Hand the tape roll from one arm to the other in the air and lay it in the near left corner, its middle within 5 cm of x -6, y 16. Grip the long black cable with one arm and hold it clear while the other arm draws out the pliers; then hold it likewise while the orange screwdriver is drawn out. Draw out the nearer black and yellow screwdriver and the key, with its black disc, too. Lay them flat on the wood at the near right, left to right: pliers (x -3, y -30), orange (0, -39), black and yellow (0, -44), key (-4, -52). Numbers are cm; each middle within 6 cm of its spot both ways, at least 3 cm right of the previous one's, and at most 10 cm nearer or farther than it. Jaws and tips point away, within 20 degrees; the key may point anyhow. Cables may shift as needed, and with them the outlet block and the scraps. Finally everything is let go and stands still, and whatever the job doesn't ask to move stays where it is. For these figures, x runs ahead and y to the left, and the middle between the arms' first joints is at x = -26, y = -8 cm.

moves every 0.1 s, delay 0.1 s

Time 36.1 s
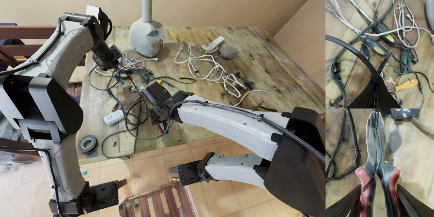C562 R509630308488595529593500538048 L456606359506592539576470558004

hold
hold
hold
R514500499500502500500
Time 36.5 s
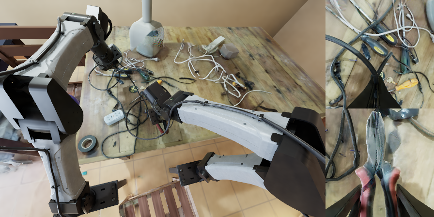C562 R510630308488595530593500538048 L456606359506592539576470558004

R529499498500504500500
R543499496500505500500
R535502493499503499500
R534504490497501498500
R535506488496501498500
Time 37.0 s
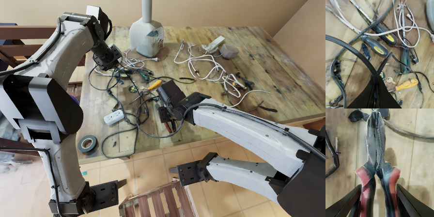C562 R520627310489593535595500530048 L456607359506592539576470558004

R544506486495502499500
R534506487495501498500
R531507486495500499500
R532509486495499499500
